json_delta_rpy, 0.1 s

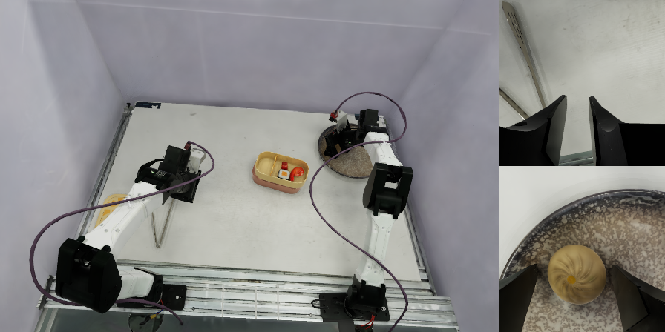R 584 -299 27, 49 50 -72, 71 -70 0, 80. L 291 224 121, 48 -13 -87, -26 -96 0, 25. Camera -123 32 950, 54 0 -84, 5 -100 3

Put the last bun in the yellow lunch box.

{"right": {"position": {"x": 0.3, "y": 0.5, "z": -0.1}, "grip": 0.51}, "left": {"grip": 0.31}}
